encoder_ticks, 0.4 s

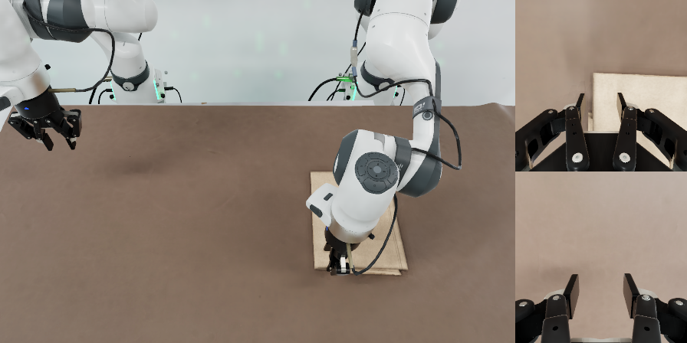R joints -7 -16 1 -130 0 115 -6, 466 -444 204, 0 1 -100, 4 -100 -1, 46. L joints -30 37 7 -81 -8 119 74, 671 152 37, -3 -4 -100, -100 2 3, 47. Camera 1050 -41 877, -60 3 -80, 3 100 2
1972,1870,2063,569,2050,3353,1979,46,1708,2473,2125,1124,1953,3407,2892,47

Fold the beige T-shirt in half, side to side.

1972,1870,2063,569,2050,3353,1979,46,1693,2483,2134,1117,1977,3439,2885,46
